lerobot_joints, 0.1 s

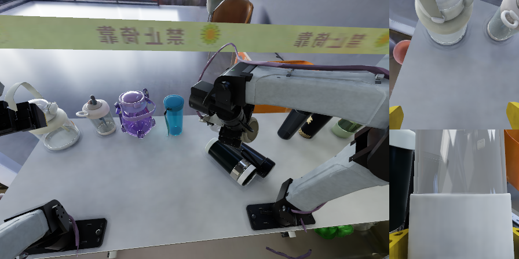R joints 48 87 70 -80 36 -8, 229 -201 160, 38 -46 -80, 73 -38 56, 80. L joints 20 52 68 -76 0 0, 185 378 236, 46 17 -87, 35 -94 0, 93. Camera -95 -5 542, 64 -10 -76, -10 -99 5
{"right_j1.pos": 48.1, "right_j2.pos": 86.5, "right_j3.pos": 70.4, "right_j4.pos": -79.8, "right_j5.pos": 36.1, "right_j6.pos": -8.4, "right_grip.pos": 84, "left_j1.pos": 20.2, "left_j2.pos": 52.5, "left_j3.pos": 67.9, "left_j4.pos": -76.1, "left_j5.pos": 0.0, "left_j6.pos": -0.1, "left_grip.pos": 99}

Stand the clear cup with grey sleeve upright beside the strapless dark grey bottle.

{"right_j1.pos": 41.3, "right_j2.pos": 90.1, "right_j3.pos": 74.2, "right_j4.pos": -82.2, "right_j5.pos": 42.5, "right_j6.pos": -20.2, "right_grip.pos": 41, "left_j1.pos": 20.2, "left_j2.pos": 52.5, "left_j3.pos": 67.9, "left_j4.pos": -76.1, "left_j5.pos": 0.0, "left_j6.pos": -0.1, "left_grip.pos": 99}
